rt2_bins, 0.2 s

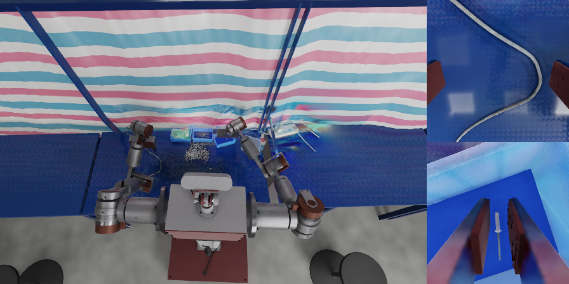R 636 -101 32, 37 0 -93, 0 -100 0, 13. L 460 422 107, -2 0 -100, -1 -100 0, 84. Camera -176 -26 1421, 48 1 -88, 4 -100 1

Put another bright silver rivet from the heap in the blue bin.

0 128 128 128 128 128 128 201 128 128 128 128 128 128 0
